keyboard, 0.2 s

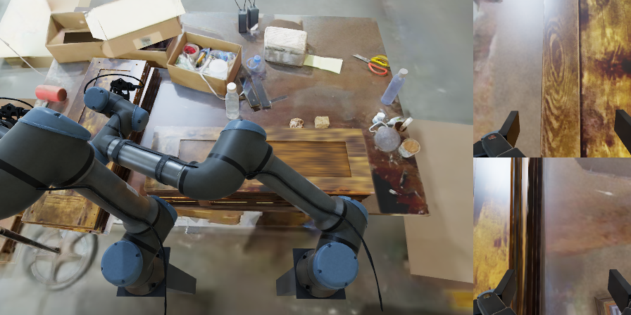R -430 977 715, 6 88 47, 99 1 -15, 87. L -762 949 569, 3 92 39, 100 0 -7, 88. Camera 1174, -1 89 46, 100 2 0

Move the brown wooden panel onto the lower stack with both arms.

esc
